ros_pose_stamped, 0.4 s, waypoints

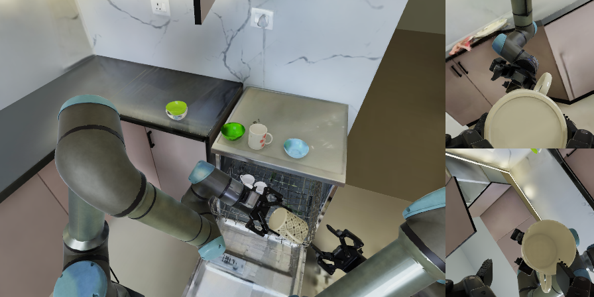R 386 -244 -542, 16 89 42, -56 43 -71, 72. L 378 -127 -518, 5 -89 -46, -89 17 -43, 77. Camera -83 -106 199, 68 26 -69, 36 -93 0
right_pose: {position: {x: 0.3859, y: -0.2440, z: -0.5419}, orientation: {x: -0.491, y: 0.225, z: 0.208, w: 0.815}}
right_gripper: {position: 0.0725}
left_pose: {position: {x: 0.3785, y: -0.1273, z: -0.5183}, orientation: {x: 0.454, y: -0.723, z: 0.456, w: 0.253}}
left_gripper: {position: 0.0775}

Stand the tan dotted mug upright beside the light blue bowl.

right_pose: {position: {x: 0.4059, y: -0.1924, z: -0.5256}, orientation: {x: -0.491, y: 0.228, z: 0.210, w: 0.814}}
right_gripper: {position: 0.0258}
left_pose: {position: {x: 0.3784, y: -0.1271, z: -0.5182}, orientation: {x: 0.454, y: -0.723, z: 0.456, w: 0.253}}
left_gripper: {position: 0.0368}
